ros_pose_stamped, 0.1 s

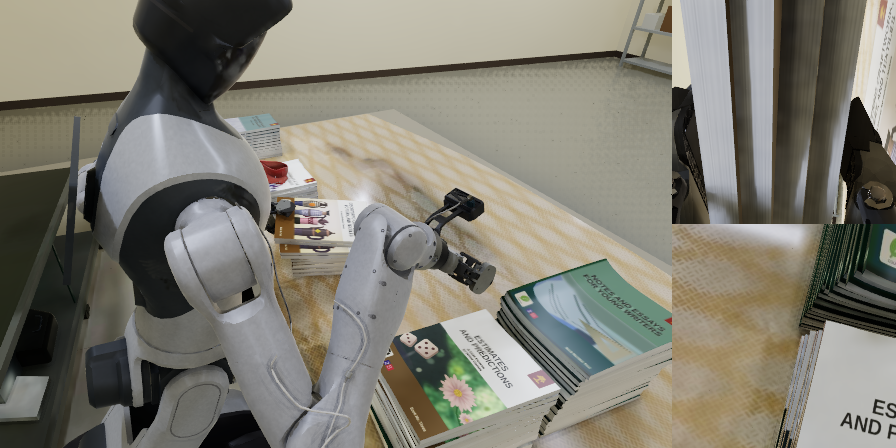R 454 -241 317, 81 11 -57, 16 -99 3, 121. L 275 266 181, 80 -59 9, 7 -5 -100, 49. Camera -58 -752 853, 35 76 -54, 91 -42 0
right_pose: {position: {x: 0.4545, y: -0.2409, z: 0.3165}, orientation: {x: -0.883, y: -0.081, z: -0.461, w: 0.023}}
right_gripper: {position: 0.1206}
left_pose: {position: {x: 0.2750, y: 0.2657, z: 0.1807}, orientation: {x: -0.305, y: 0.602, z: -0.658, w: 0.335}}
left_gripper: {position: 0.0494}

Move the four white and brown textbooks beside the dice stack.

left_pose: {position: {x: 0.2791, y: 0.2271, z: 0.1830}, orientation: {x: -0.295, y: 0.602, z: -0.666, w: 0.327}}
left_gripper: {position: 0.0047}
